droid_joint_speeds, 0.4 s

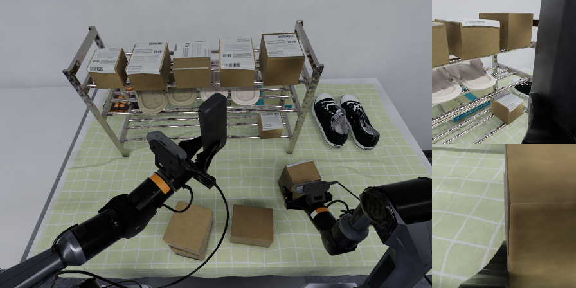R joints 10 110 -10 -1 -68 1, 323 -240 36, 86 16 -49, 18 -98 -1, 81. L joints -44 68 -41 0 -23 0, 293 33 336, 74 -68 -1, -68 -74 0, 24. Camera -5 7 749, 58 3 -82, 0 -100 -3

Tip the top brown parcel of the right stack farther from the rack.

[-0.02, 0.01, 0.00, -0.03, -0.02, 0.00, 0.05, 0.00, 0.00, 0.00, 0.00, 0.00, 0.00, 1.00]
